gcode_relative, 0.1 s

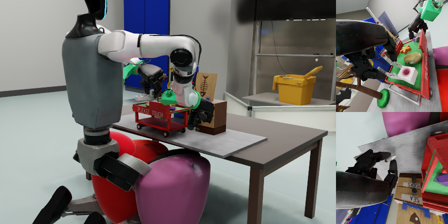R 287 -177 62, 1 2 -100, 90 43 2, 12, tips 6 77 129, 4 98 123, -42 41 60. L 318 90 150, 34 5 -94, 9 99 9, 41, tips 2 -61 131, -2 -111 127, -42 -40 59. Camera -521 -933 352, 66 72 -20, 74 -67 0

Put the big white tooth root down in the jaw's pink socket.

T1 G91 G1 X-0.8 Y7.2 Z10.9 A2.3 B0.2 C0.0 S0.0
T2 G91 G1 X0.8 Y-4.6 Z2.5 A-1.7 B-0.4 C1.9 S0.0
